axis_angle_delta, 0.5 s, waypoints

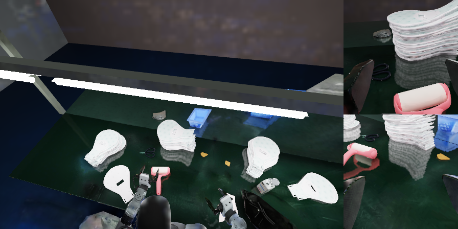R 171 -269 182, 86 43 -26, 43 -90 -6, 82. L 352 64 160, 93 -37 -3, -37 -93 -4, 82. Camera -42 -60 1107, 65 -3 -76, -8 -100 -3

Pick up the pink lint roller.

left position: -4.1 -4.4 -6.0; rotation: -0.23 0.81 0.54 13.2
